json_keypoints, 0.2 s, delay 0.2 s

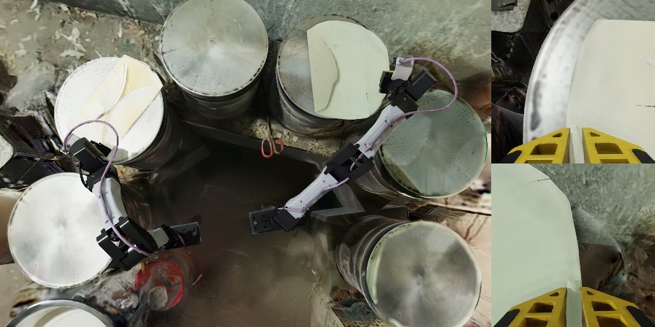R 435 -657 921, 69 -17 -70, -23 -97 0, 9. L 354 411 909, 49 50 -72, 71 -70 0, 8. Camera 132 -79 2111, 7 -3 -100, -17 -98 2
{"right": {"points": [351.2, -637.2, 1005.2, 437.8, -643.0, 921.1, 431.2, -671.0, 921.2]}, "left": {"points": [295.3, 351.1, 995.0, 363.7, 400.9, 908.7, 343.8, 420.4, 908.7]}}

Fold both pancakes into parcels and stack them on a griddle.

{"right": {"points": [349.7, -634.3, 987.6, 431.5, -642.6, 899.6, 426.7, -662.1, 899.3]}, "left": {"points": [293.4, 354.1, 983.1, 357.4, 405.1, 894.8, 343.1, 419.1, 894.8]}}
